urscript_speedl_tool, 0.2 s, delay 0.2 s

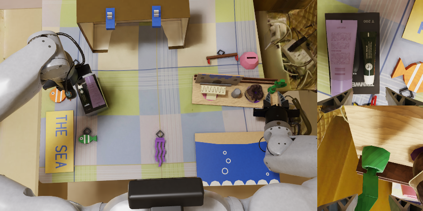R 395 1059 276, 15 48 86, -98 21 5, 24. L -263 956 280, 0 100 0, -93 1 -37, 26. Camera 1116, 0 98 22, 100 0 0

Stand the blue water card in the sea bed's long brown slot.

speedl(in_tool([-0.071, -0.027, -0.105, 0.02, 0.00, 0.03]), a=5) # right
rq_move(179) # right
speedl(in_tool([0.000, 0.000, 0.000, 0.00, 0.00, 0.00]), a=5) # left
rq_move(176) # left
